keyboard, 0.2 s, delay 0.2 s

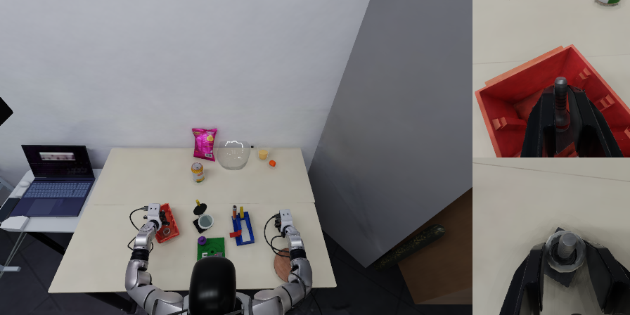R 230 1065 515, -16 65 74, 98 1 20, 33. L -335 1016 526, 7 56 83, 100 -3 -7, 11. Camera 1089, 1 76 65, 100 -2 0

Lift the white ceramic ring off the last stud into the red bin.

R> a1 r14 s1 x33 L> x11
